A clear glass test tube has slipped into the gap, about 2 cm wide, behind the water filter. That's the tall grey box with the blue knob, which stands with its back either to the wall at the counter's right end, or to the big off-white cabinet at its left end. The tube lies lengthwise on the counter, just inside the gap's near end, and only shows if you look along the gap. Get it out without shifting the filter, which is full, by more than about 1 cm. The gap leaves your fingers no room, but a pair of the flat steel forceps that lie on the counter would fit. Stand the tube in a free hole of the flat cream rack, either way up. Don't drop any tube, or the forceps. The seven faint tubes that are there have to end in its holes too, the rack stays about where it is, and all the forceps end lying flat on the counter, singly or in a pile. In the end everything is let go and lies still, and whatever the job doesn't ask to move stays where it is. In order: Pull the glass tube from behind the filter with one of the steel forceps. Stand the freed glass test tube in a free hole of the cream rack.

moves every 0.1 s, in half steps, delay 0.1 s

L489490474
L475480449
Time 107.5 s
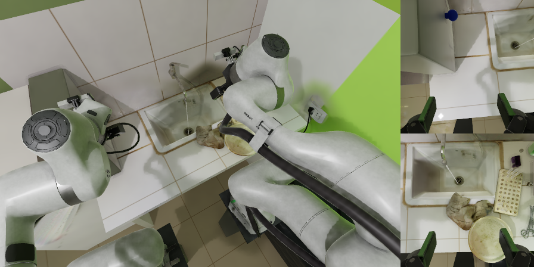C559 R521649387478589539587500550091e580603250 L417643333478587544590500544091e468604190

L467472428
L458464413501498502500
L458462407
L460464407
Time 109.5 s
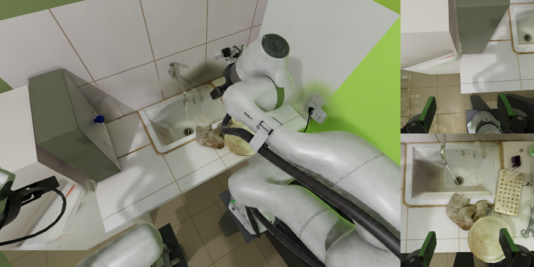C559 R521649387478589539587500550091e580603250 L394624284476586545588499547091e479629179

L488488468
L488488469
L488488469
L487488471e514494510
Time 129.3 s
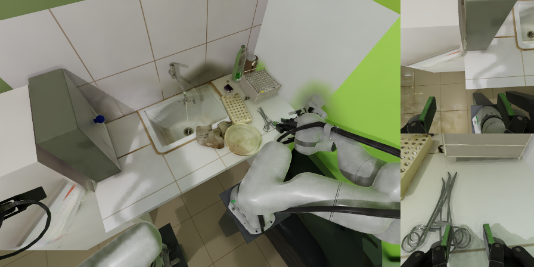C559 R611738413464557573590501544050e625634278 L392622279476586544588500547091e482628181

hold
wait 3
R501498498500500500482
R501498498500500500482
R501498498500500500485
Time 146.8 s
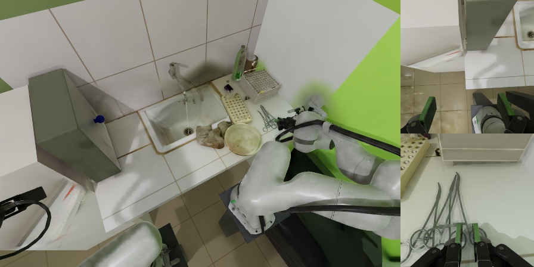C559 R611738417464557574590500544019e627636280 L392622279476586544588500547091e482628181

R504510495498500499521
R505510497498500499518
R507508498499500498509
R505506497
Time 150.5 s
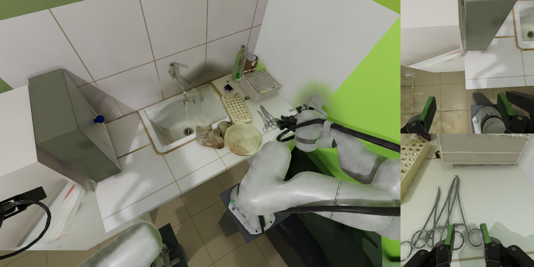C559 R612735417464558574590500544045e626632280 L392622279476586544588500547091e482628181

R491508545
R495508538
R498508535
R502510530
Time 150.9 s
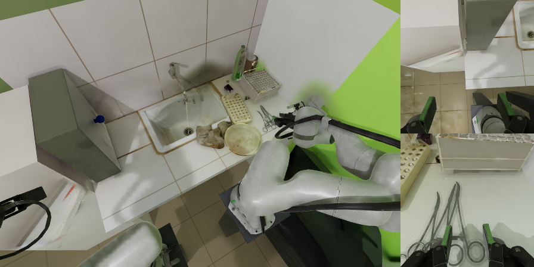C559 R610735422462557573589500546049e627634285 L392622279476586544588500547091e482628181

R503510526
R504510522
R504510516
R505510510
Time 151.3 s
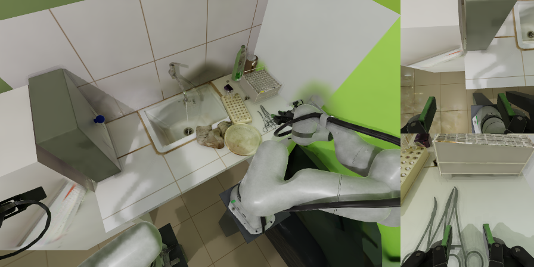C559 R609735425462557573589500546049e628634288 L392622279476586544588500547091e482628181

R505514505
R505518504
R505522504
R506524502
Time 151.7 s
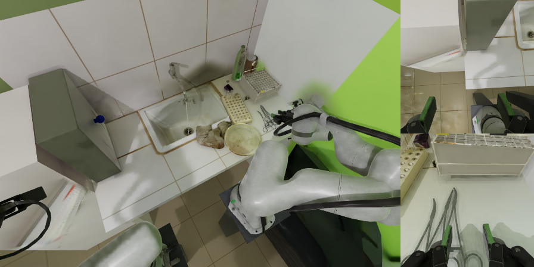C559 R609735426462557573589501545049e628635288 L392622279476586544588500547091e482628181

R506526502
R506528502
R503524503
R503520503
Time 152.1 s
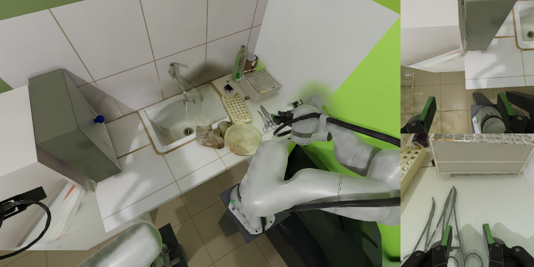C559 R609737426462557573589502545049e629636288 L392622279476586544588500547091e482628181

R503518503
R506516502
R506516500
R504514501
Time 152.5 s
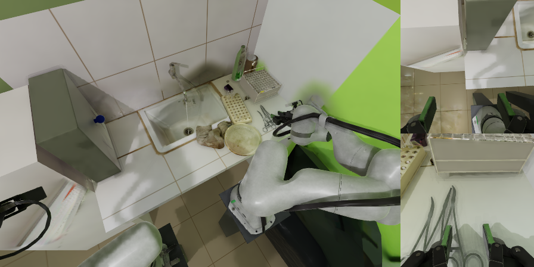C559 R610738426463557573590501544049e629636289 L392622279476586544588500547091e482628181

R502510501
R502510499
R501510496
R501510496
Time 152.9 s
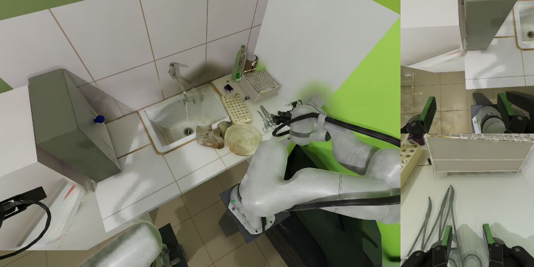C559 R610738426464557574590500543049e629637290 L392622279476586544588500547091e482628181

R501510496
R501510496
R501510496
R501510496
R501510496
R501510496
R501506496
R501504498
R501504498500500500462
R501504498500500500462
R501504496500500500464
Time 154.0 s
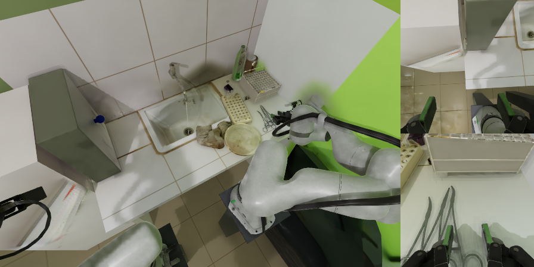C559 R610738427464557574590500543036e629637290 L392622279476586544588500547091e482628181

R501504496498500499474
R502506494498500499484
R504504495498500499494
R504504495
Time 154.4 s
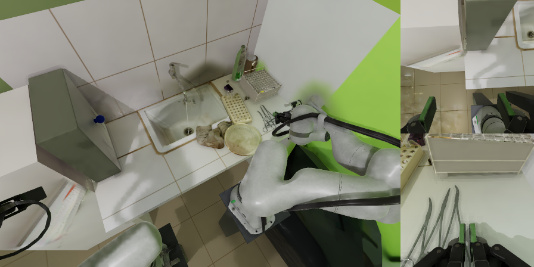C559 R609738427464557574590500544010e629637290 L392622279476586544588500547091e482628181

R504504495
R504504495
R504504495
R504504495
R504504495
R504504495
R504504495
R504504495
R504504495
R504504495
R504504495
R504504495
R504504495
R504504495
R504504495
R504504495
R504504495
R504504495
R504504495
R504506495
R504508495
R505508497
R507508498
R511508499
R513508499
R514508502
R514508502
R514508502
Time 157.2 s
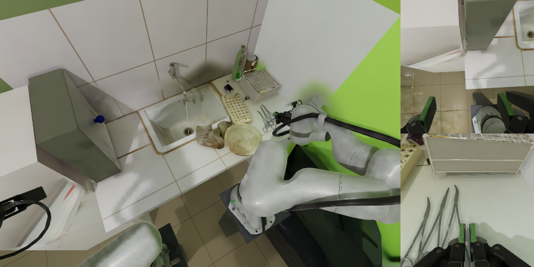C559 R611738427465557574590499543010e629637290 L392622279476586544588500547091e482628181

R513508504
R510508503
R504508501
R497492503
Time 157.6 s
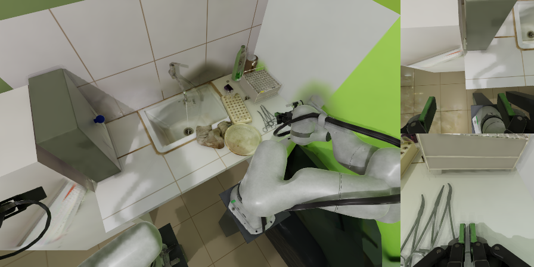C559 R613739427466558574590499543010e629637290 L392622279476586544588500547091e482628181

R497482503
R497474503
R497466503
R497466503
R493468502
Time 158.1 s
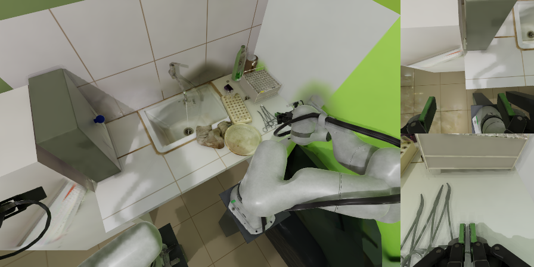C559 R613739427466558574591499542010e629637290 L392622279476586544588500547091e482628181

R491468504
R488468505
R488468505
R488468505
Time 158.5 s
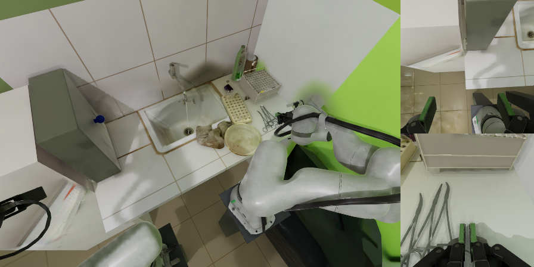C559 R614739427466558574590498543010e629636290 L392622279476586544588500547091e482628181

R498472493501498504526
R510480480499500504526
R511488476499500502524
R512494472499500502514
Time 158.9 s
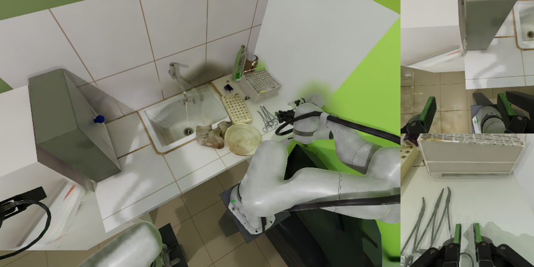C559 R615736426465558573590499543031e628635289 L392622279476586544588500547091e482628181

R507494475501500502505
R507496477
R502496484
R502496486
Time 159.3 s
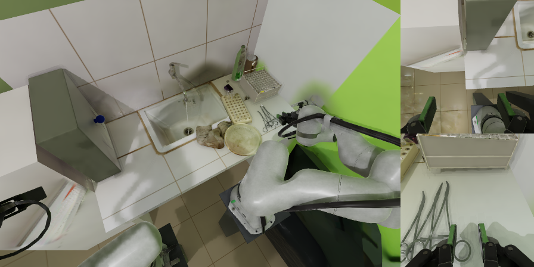C559 R617736423465558573590501543036e628634286 L392622279476586544588500547091e482628181

R502496486
R504496485
R506496481
R505496483
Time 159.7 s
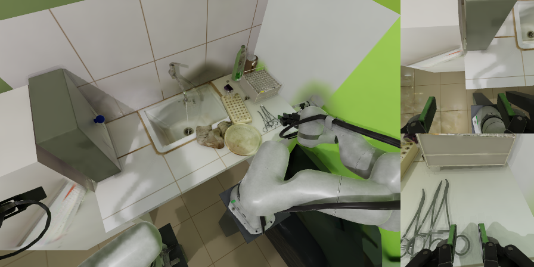C559 R618736422465558573591502542036e627633285 L392622279476586544588500547091e482628181

R501496488
R496496493
R493496496
R492496498
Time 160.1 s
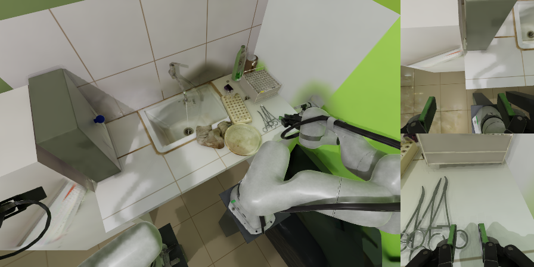C559 R619736420465558573591501542036e627633283 L392622279476586544588500547091e482628181

R494496498
R499496498
hold
hold
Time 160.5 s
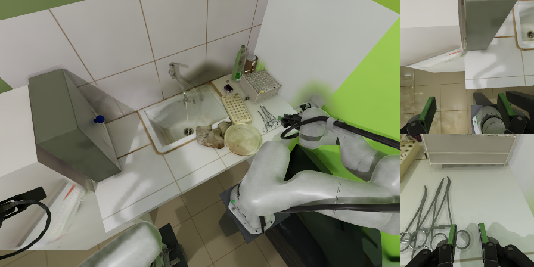C559 R618736420464558574590500544036e626633283 L392622279476586544588500547091e482628181

hold
hold
hold
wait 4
R497506503500500500515
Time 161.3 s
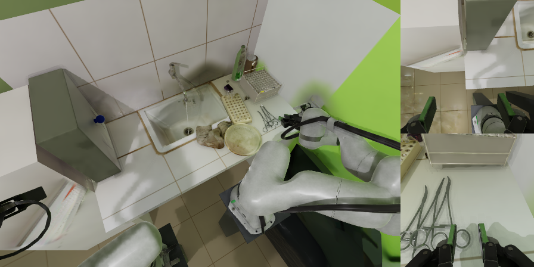C559 R618735419464557574590500544036e626633282 L392622279476586544588500547091e482628181

R495512503500500500515
R497512503500500500513
R497512503
R499514502
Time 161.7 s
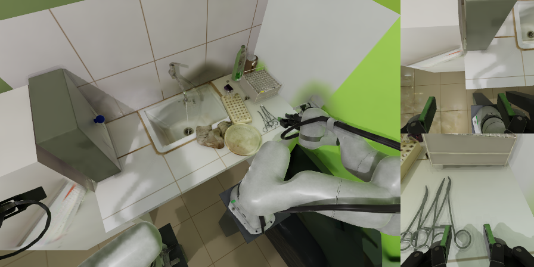C559 R618735420464557574590500544052e626633282 L392622279476586544588500547091e482628181

R499516502
R499520502
R499522502
R501524502
R501524502
R503522503
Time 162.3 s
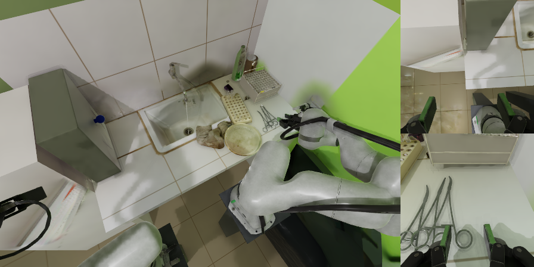C559 R617736419464557574590500544052e627634282 L392622279476586544588500547091e482628181

R505520505
R505518505
R507516506
R507514506
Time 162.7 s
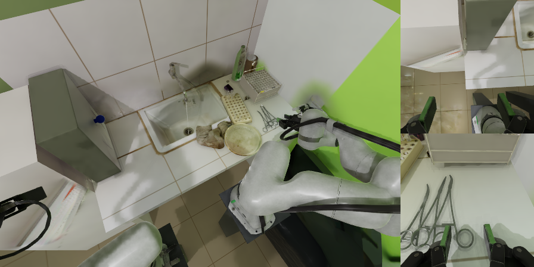C559 R617737419463557574590500544052e627635282 L392622279476586544588500547091e482628181

R507510506
R505506504
hold
hold
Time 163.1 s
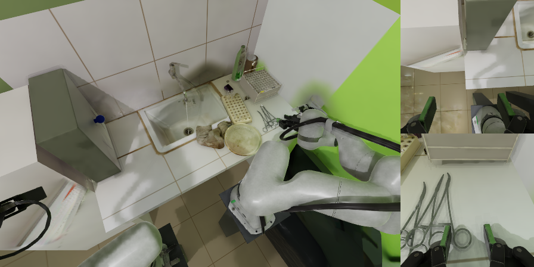C559 R618739420464557574590500544052e627636283 L392622279476586544588500547091e482628181

hold
hold
hold
hold
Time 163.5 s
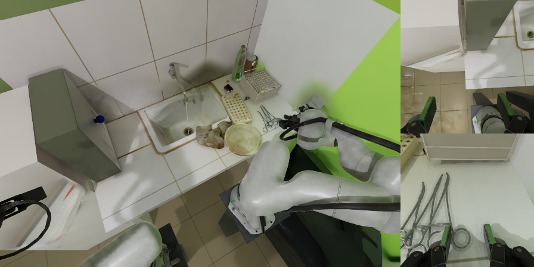C559 R618739420464557574590500544052e628636283 L392622279476586544588500547091e482628181

R499498498500500500482
R499498498500500500482
R499498498500500500484
R499498498500500500495
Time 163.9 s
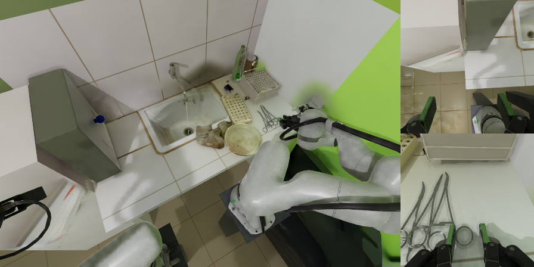C559 R618739420464557574590500544033e628636283 L392622279476586544588500547091e482628181

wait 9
R500500500
R499502502
R499504502
R499506502
R499506502
R499506502
R499506502
R499506502
R499506502
R499506502
R499504502
R499504504
R499504504
R499504502
R499504502
R501504502
R502504501
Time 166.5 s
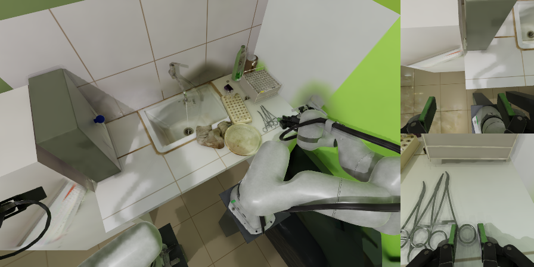C559 R618739420465557574590500544034e628636283 L392622279476586544588500547091e482628181

R502504501
R502504501
R499504502
R499502504
R498502506
R496502507
R498502506
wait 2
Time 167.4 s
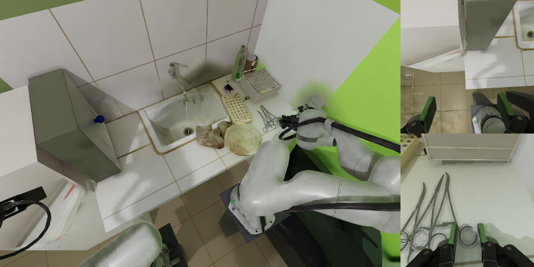C559 R617739421464557574590499544034e628636284 L392622279476586544588500547091e482628181

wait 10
R502502501499494502500
R500502500499488502500
R500502500499482502500
R500502500500478500500
R501502498498476499500
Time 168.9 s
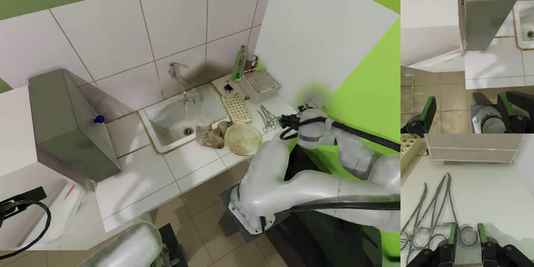C559 R617739421460557572587500549034e628636285 L392622279476586544588500547091e482628181

R499502498498476499500
R499502496498474499500
R500502494498474499500
R500502492498480499500
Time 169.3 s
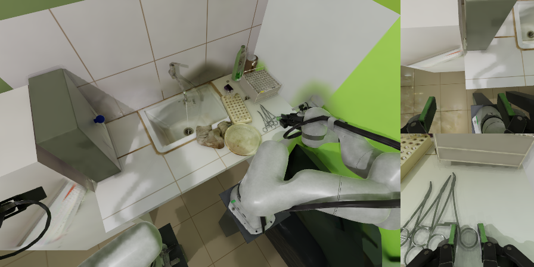C559 R616739422454556568583500556034e628637286 L392622279476586544588500547091e482628181

R502502492496486499500
R503502490497492497500
R503502490497494497500
R503502488497494497500
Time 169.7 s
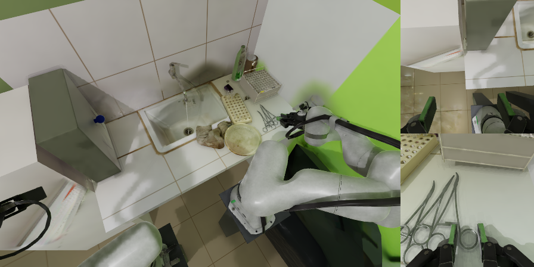C559 R616739422450556566580500560034e629637287 L392622279476586544588500547091e482628181

R503502488497494497500
R503502488497494497500
R503502488497494497500
R503502488497494497500
R503502488497494497500
R503502488497494497500
R503502488497494497500
R503502488497494497500
R503502488497494497467
R503502488496494499467
R503502488496494499469
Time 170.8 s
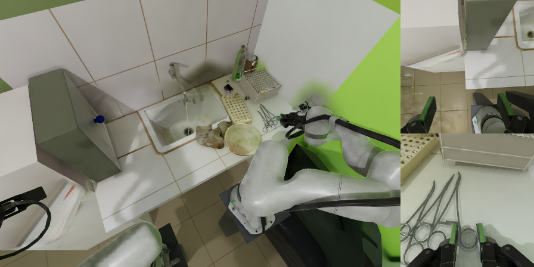C559 R616739422450556566580500561029e629636287 L392622279476586544588500547091e482628181

R505502489497496497473
R505502489497498497473
R503502488497498497473
R503502490
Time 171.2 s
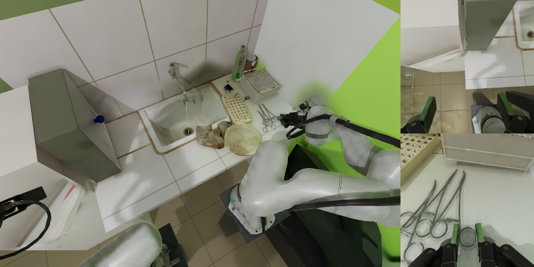C559 R616739422449557565579500562028e629636288 L392622279476586544588500547091e482628181

R500502492
R500502494
R497502497
R496484499
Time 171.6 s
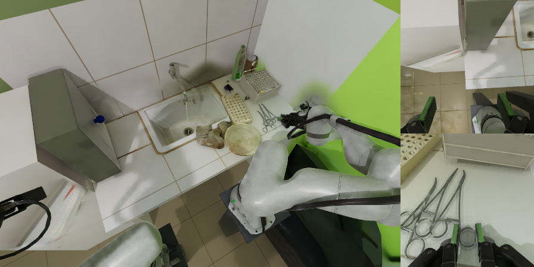C559 R617739421449558564578499562028e628634288 L392622279476586544588500547091e482628181

R493464502
R493446504
R487426509
R485430510
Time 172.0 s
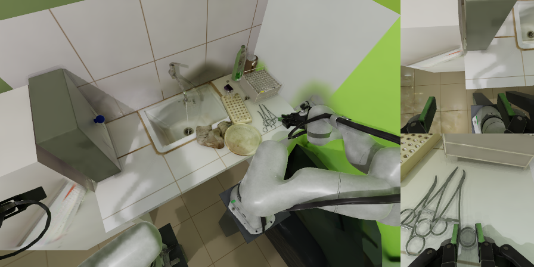C559 R618738421450559563577498563028e628632288 L392622279476586544588500547091e482628181

R483438510502504507490
R484454506502504509490
R483460508504506509490
R485462510505506510490
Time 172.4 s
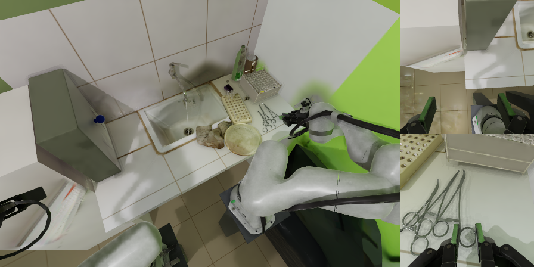C559 R618735421450561562577498564028e626629288 L392622279476586544588500547091e482628181

R484462512505506510490
R487466511506504508490
R491476508504504507490
R496488507
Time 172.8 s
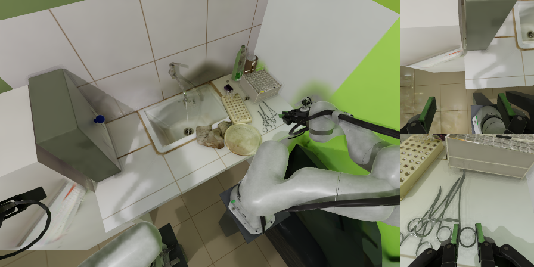C559 R616731421450559563578499563028e626628287 L392622279476586544588500547091e482628181

R498496506
R498500506
R499502504
R501502504
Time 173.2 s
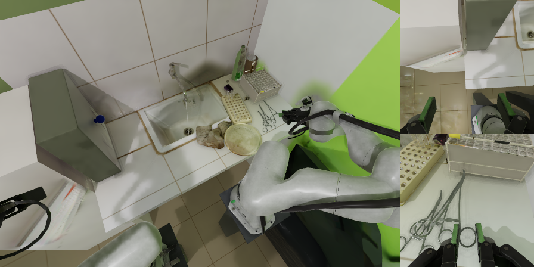C559 R615730422449558564578500562028e626628286 L392622279476586544588500547091e482628181

R503502503
R506502502
R506502502
R504502501
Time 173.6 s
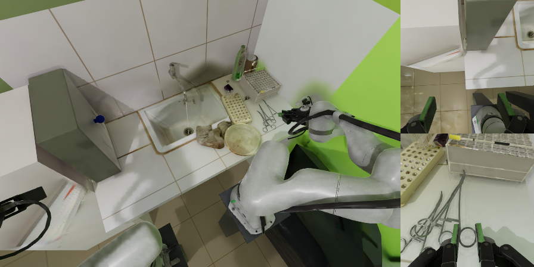C559 R615730422449557564579501562028e626629286 L392622279476586544588500547091e482628181

hold
hold
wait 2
R483460487496496493490
R466418474491494487490
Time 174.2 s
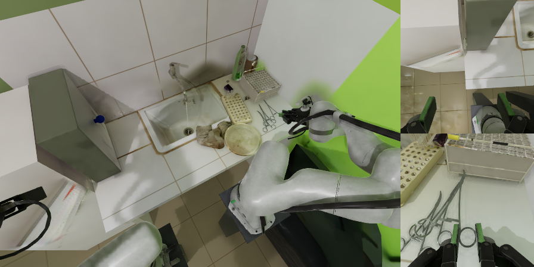C559 R615729422449557565579500562028e625628285 L392622279476586544588500547091e482628181

R434392460482490476490
R411390441471488465490
R390410427458486457490
R381432420450484450490
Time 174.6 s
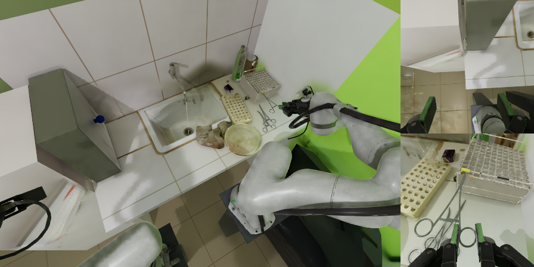C559 R606708422451562562575493566028e615613283 L392622279476586544588500547091e482628181

R375452414449484446490
R378466411447482445490
R396492412454484449490
R415508419462484458490
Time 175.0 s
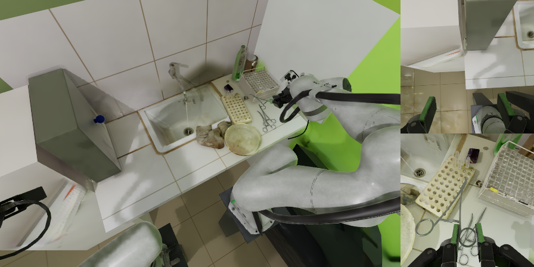C559 R586693415462581544564489576028e595592282 L392622279476586544588500547091e482628181

R427510429471484465490
R448510448479488477490
R445502453485486481490
R437500453488482482490
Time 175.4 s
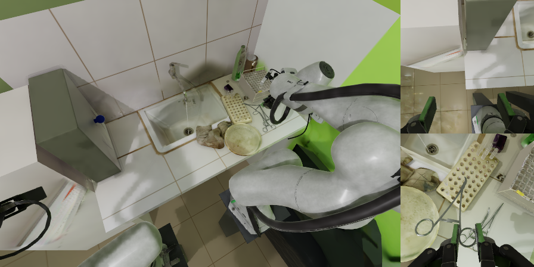C559 R576692409472591532555488582028e582585281 L392622279476586544588500547091e482628181

R421496448488478482490
R435500457491484487490
R434502454493482488490
R431504451495478488490
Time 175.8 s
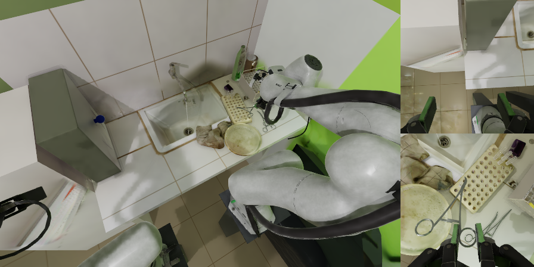C559 R566689405476594526544487589028e580585278 L392622279476586544588500547091e482628181

R422506446495472488490
R412506444495470488490
R408506443495468488490
R409506447495468488490
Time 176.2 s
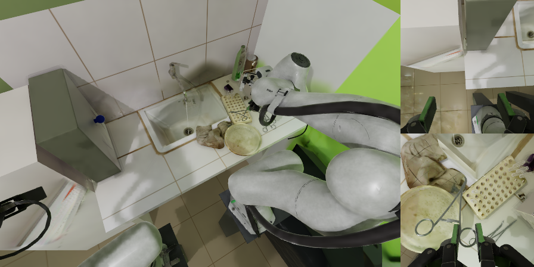C559 R554687399478595521529486595028e580586274 L392622279476586544588500547091e482628181

R407506446497466489490
R407508448498466487490
R411508447498466487490
R411510447496466486490
